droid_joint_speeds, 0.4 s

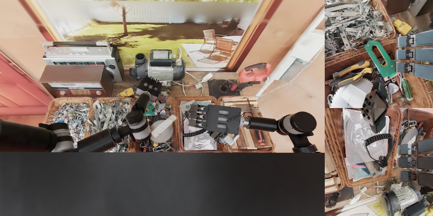R joints 74 -64 -75 -108 -77 -68 75, 293 -201 186, 34 -10 -94, -70 -70 -18, 60, tips -113 -58 136, -121 -126 136, -96 -145 136, -73 -166 129. L joints -100 -90 -45 76 -129 58 -51, 433 50 121, -42 27 -87, 85 44 -27, 53, tips -112 62 133, -114 120 135, -92 142 134, -68 161 127. Torso joints 109. Base. Head 0 63. Camera 42 0 864, 45 -1 -89, 0 -100 1

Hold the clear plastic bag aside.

[0.00, 0.00, 0.00, 0.00, 0.00, 0.00, 0.00, 0.47, 0.000, 0.000, 0.000, 0.000, 0.000, 0.000, 0.000, 0.000, 0.000, 0.000, 0.000, 0.000, -0.25, -0.45, 0.33, -0.64, -0.05, 0.10, -0.43, 0.54, 0.000, 0.000, 0.000, 0.000, 0.000, 0.000, 0.000, 0.000, 0.000, 0.000, 0.000, 0.000, 0.000, 0.000, 0.000, 0.000, 0.00, 0.00]
